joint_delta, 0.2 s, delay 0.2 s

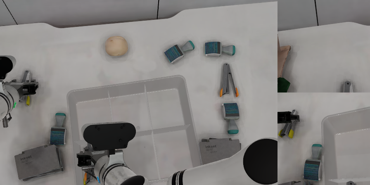R joints 89 125 15 61 40 -49 -60, 322 148 60, 43 31 -85, 6 -95 -31, 20. L joints -45 -94 138 32 -76 -22 -2, 524 319 22, 54 -4 -84, -10 -99 -2, 43. Camera 162 54 939, 32 -3 -95, -10 -99 0

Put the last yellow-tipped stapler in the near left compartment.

R530469479535532498529509 L499486499480498518508459
